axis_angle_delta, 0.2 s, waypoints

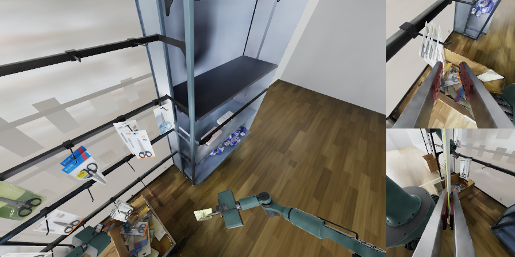R 442 -85 593, -15 88 -46, 99 14 -5, 2. L 412 477 459, 68 -24 -70, -32 -95 1, 21. Base. Camera 304 0 1383, 68 0 -73, 0 -100 0

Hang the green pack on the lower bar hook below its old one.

right position: -0.6 2.1 -0.3; rotation: -0.05 -0.40 0.91 7.9; gripper: 0.0
left position: 0.1 0.0 0.0; rotation: -0.11 0.95 0.28 0.7; gripper: 2.2
base: 0.0 0.0 0.2
